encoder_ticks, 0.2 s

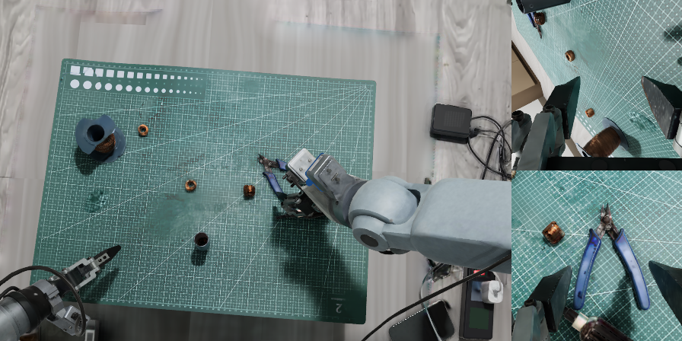R joints -145 -50 72 115 96 -14 19, 402 -51 54, 30 40 -87, 80 -59 0, 68. L joints 35 8 70 -120 57 12 -23, 248 255 62, 58 -55 -60, -23 59 -77, 53. Camera 169 -5 1257, 20 1 -98, 7 -100 0
395,1479,2864,3359,3141,1891,2264,68,2445,2137,2849,680,2699,2187,1788,53

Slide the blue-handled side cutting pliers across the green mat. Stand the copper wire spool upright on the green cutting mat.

395,1479,2864,3359,3141,1891,2264,68,2472,2143,2793,722,2580,2078,1746,58
